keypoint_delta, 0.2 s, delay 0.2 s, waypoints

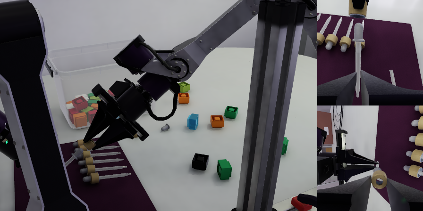R -131 412 645, -73 59 -33, 52 80 28, 20. L -208 459 609, 53 81 25, 43 -1 -90, 5. Camera 518, 0 46 89, 100 0 0

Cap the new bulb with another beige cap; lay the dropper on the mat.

R498503499510515504489482493 L500499501498502503502502494
